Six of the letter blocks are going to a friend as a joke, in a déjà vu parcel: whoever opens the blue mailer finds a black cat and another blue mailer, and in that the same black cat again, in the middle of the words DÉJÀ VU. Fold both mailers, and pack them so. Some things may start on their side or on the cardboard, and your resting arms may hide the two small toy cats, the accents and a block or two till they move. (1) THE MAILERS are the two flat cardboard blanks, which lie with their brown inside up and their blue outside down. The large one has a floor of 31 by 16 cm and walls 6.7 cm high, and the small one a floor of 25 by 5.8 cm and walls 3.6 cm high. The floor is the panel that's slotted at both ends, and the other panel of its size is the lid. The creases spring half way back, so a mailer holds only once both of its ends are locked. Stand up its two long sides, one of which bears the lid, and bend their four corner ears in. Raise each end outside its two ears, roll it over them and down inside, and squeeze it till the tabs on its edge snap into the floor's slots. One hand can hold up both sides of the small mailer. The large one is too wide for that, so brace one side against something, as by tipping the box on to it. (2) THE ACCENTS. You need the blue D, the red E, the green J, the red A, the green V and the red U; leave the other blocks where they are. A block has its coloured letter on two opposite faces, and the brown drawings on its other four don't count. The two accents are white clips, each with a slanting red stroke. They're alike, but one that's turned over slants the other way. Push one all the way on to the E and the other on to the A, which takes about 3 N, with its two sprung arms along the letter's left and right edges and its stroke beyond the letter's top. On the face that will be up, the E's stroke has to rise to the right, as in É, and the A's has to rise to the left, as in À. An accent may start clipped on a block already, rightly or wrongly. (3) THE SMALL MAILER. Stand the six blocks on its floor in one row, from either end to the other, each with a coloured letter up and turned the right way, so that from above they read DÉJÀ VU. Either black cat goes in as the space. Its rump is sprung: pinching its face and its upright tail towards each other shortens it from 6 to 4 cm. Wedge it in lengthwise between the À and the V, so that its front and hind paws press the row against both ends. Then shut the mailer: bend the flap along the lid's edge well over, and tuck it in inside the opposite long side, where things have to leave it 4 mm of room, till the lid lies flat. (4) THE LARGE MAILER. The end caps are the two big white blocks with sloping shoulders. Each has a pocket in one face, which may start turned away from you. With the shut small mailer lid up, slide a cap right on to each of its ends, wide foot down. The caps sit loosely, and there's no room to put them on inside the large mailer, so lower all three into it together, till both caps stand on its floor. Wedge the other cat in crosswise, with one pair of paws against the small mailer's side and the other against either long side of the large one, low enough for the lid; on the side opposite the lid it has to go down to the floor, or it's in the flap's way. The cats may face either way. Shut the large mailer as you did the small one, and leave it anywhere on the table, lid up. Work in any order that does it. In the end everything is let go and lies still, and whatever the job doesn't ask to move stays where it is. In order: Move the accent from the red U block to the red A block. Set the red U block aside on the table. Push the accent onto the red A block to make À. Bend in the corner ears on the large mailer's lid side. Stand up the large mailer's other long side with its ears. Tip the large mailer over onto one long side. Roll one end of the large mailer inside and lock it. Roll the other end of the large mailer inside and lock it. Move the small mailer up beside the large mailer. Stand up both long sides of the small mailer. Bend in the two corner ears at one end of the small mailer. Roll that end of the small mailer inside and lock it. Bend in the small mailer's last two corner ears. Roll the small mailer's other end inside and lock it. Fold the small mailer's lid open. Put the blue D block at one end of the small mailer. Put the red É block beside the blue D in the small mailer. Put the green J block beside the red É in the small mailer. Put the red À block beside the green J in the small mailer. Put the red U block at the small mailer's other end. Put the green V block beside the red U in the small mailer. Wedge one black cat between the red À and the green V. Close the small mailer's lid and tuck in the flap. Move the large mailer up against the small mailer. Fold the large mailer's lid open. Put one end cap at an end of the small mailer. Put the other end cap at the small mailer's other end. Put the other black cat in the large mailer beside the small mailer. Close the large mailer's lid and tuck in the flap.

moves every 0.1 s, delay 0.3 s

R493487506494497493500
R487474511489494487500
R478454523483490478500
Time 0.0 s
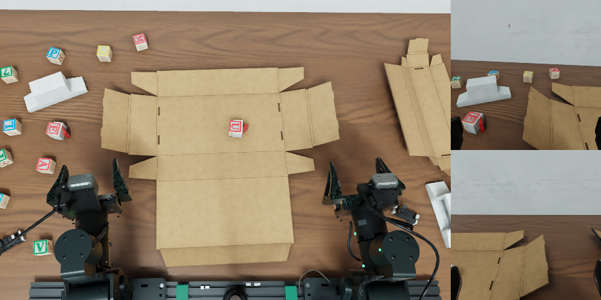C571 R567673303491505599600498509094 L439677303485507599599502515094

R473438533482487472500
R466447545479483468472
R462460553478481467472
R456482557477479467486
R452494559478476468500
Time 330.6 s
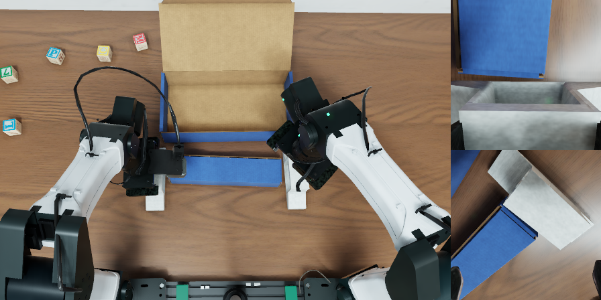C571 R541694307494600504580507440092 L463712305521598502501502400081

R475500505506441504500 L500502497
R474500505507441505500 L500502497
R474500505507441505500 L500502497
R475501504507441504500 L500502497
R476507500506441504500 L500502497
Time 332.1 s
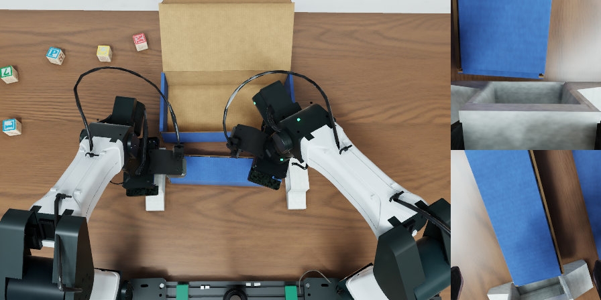C571 R522699310477597506517498599092 L463712305522598502501502400081

R493527494495496502500 L500502497
R493518495495498503500 L500502497
R493512494495498502500 L500502497
R494510493495498502500 L500502497
R494510494495498502500 L500502497
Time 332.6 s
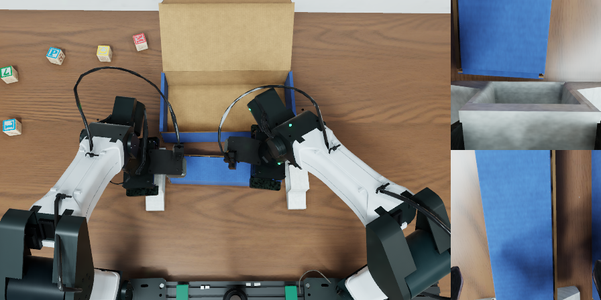C571 R521706311476597506505495600092 L463712305522598502501502400081

R494510494495498502500 L500502497
R494509494495498502500 L500502497
R494507495496498502500 L500502497
R495504496497498502500 L500502497
R497502498 L500502497
L500502497
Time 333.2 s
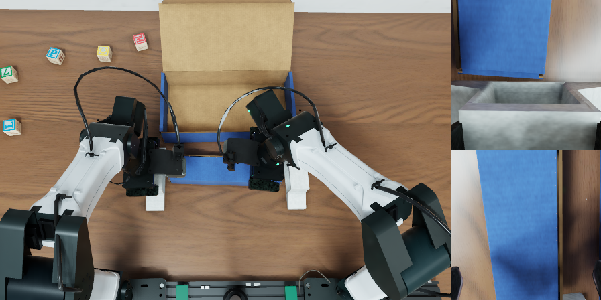C571 R520707310476597503504498600092 L463712305522598502501502400081

L500502497
L500502497
L500502497
R503507502500501499500 L500502497
R506515503499502499500 L500502497
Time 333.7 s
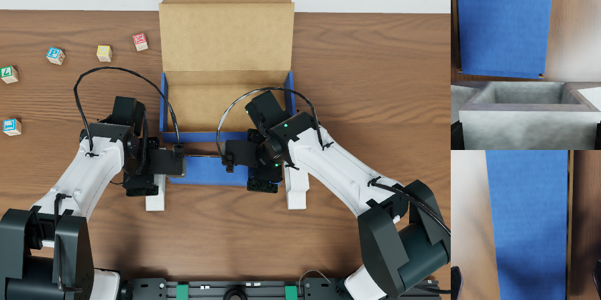C571 R519708309474597500503500600092 L463712305522598502501502400081

R504521500 L500502497
R501523496498500498500 L500502497
R499520497 L500502497
R499519500 L500502497
R499516500 L500502497
R499513500500501499500 L500502497
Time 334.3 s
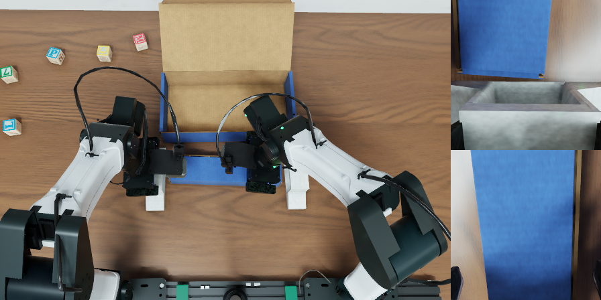C571 R519714309474597500502500600092 L463712305522598502501502400081

R500509500 L500502497
R500506500 L500502497
R501505500 L500502497
R501503500 L500502497
R501502500 L500502497
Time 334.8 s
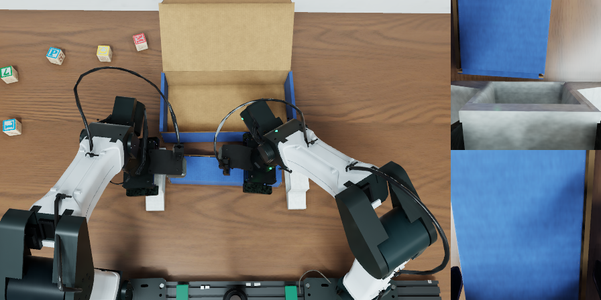C571 R518720310474596501502500600092 L463712305522598502501502400081

L500502497
L500502497
L500502497
L500502497
L500502497
L500502497
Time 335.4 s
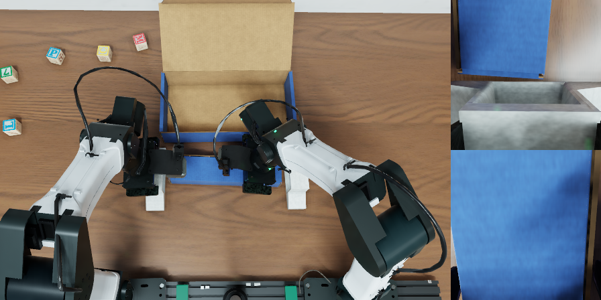C571 R518720310474597500502500600092 L463712305522598502501502400081

R502500500 L500502497
L500502497
L500502497
L500502497
L500502497
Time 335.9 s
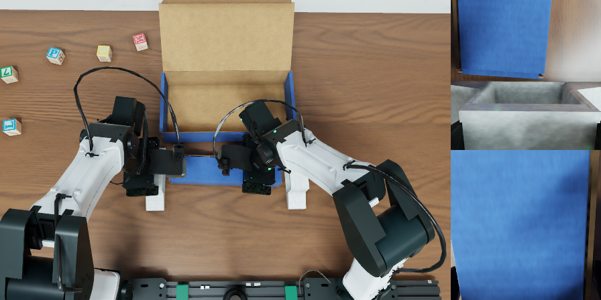C571 R518720310474597500503500600092 L463712305522598502501502400081

L500502497
L500502497
R500500500501500501462 L500502497
R500500500501500501462 L500503497
R500499500500500500482 L500503497
R500498500500500500493 L500502497
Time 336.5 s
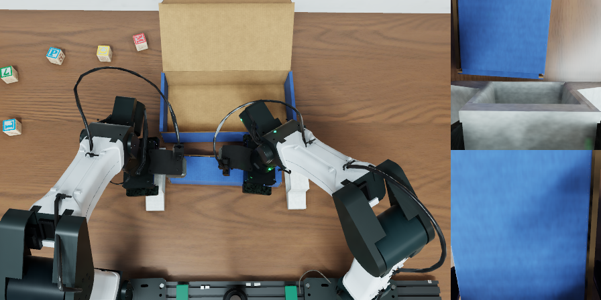C571 R518721310475597500503500600083 L463712305522598502501502400081

R499494499501498501493 L500502497
R499490497501497501493 L500502497
R499489492501495501490 L500503497
R499488488501494501490 L500503497
R498488491501494501490 L500502497
R497489496502495502490 L500502497
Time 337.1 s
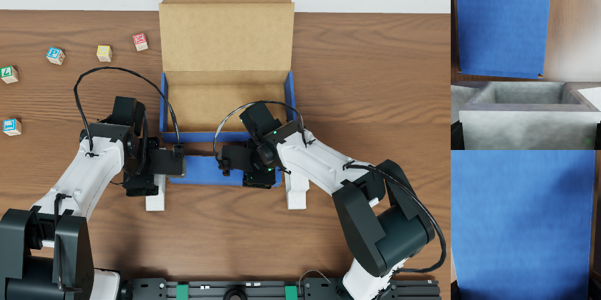C571 R518721310475597500503500600062 L464712305522598502501502400081

R497490500502497502490 L500503497
R497491501502497502490 L500502497
R497491501502497502490 L500502497
R497490501502497502490 L500502497
R497491501502498502490 L500502497
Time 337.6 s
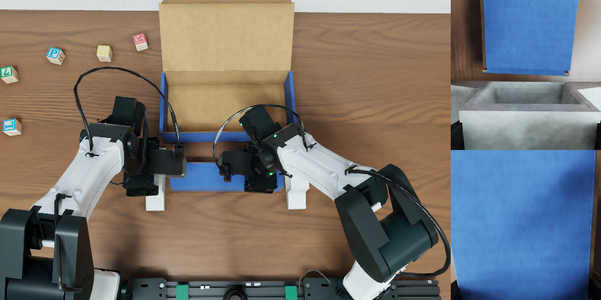C571 R519720307476597498500502600062 L464712305522598502501502400081

R496492502502499502490 L500502497
R497496502 L500502497
R498498501 L500502497
R498499501 L500503497
R498499501 L500502497
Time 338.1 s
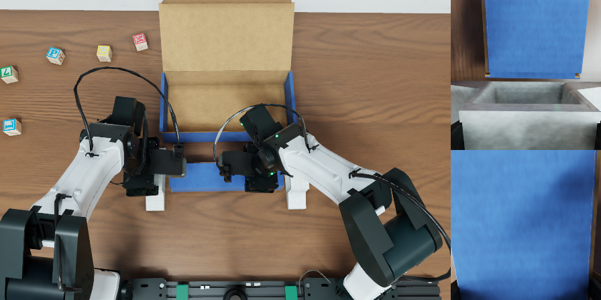C571 R518718307475597499498500600062 L464712305522598502501502400081

R498499501 L500502497
R498499501 L500502497
R498499501 L500502497
R499499501 L500502497
L500502498
L500502498
L500502497
L500502497
L503501496
L507500496
L506500496
L503500497
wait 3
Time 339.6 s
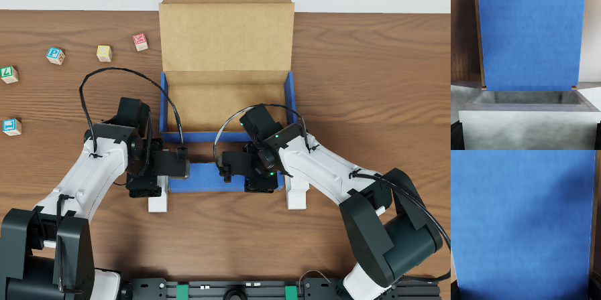C571 R518718306475597499498500600062 L465712304522598501500501400081

L506500501499498500490
L512500502
L515500503
L515499506
R506500502 L520499506
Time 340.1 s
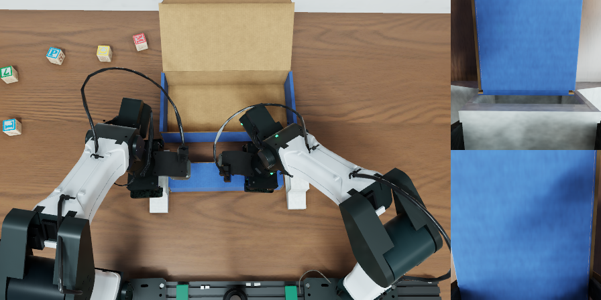C571 R518718307475597499497500600062 L467712304521598501501500400081

R513500504 L525500506
R516500502 L526500506499499497490
R519500502 L525500506499498497490
R519500499 L524500506499498497490
R519500497500502501490 L522500506499499497490
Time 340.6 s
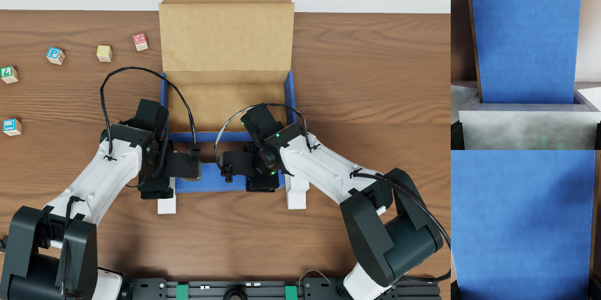C571 R519718307475597499495500600062 L472712304519598501501501400081

R515502496499503501490 L516500504
R511504497499503501490 L510500503500501498490
R507504498499503501490 L506500503
R506503498499503501490 L505500504
R505503498499503501490 L504500504
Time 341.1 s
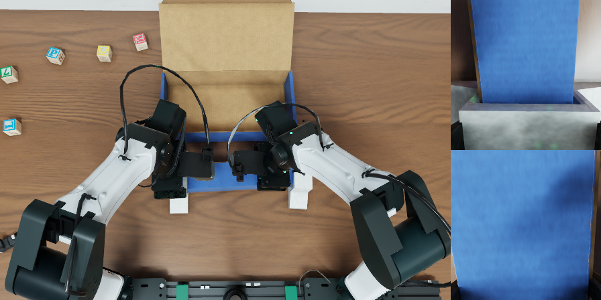C571 R525718307475597499495499600062 L478712304520598501501501400081

R505503498499503501490 L504500504
R505503497499503501490 L504500504
R505503497499503501490 L504500504
R504502498499503500490 L503500504
R503501499 L502500504
L501500503
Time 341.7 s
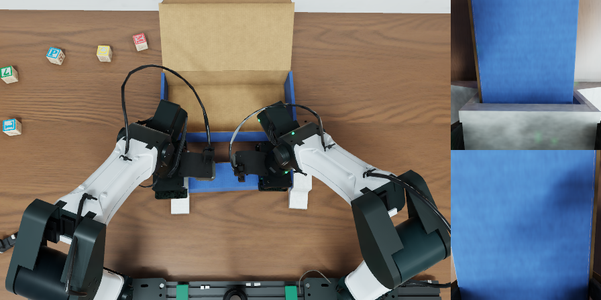C571 R526719307474597499495499600062 L479712303520598501501501400081

L500499503
L500499502
L499499502
L499499502
L499499502
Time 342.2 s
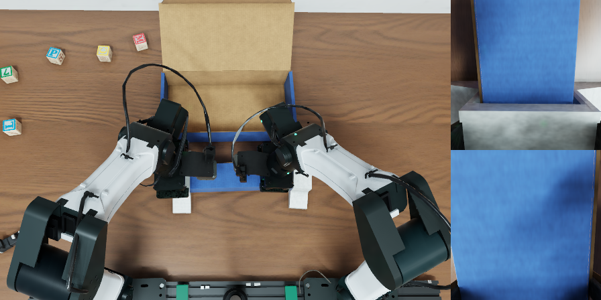C571 R526719307474597499497500600062 L479712304522598501501500400081

hold
hold
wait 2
R500501500500500500532
R500501500500500500532
R497482506503499501519
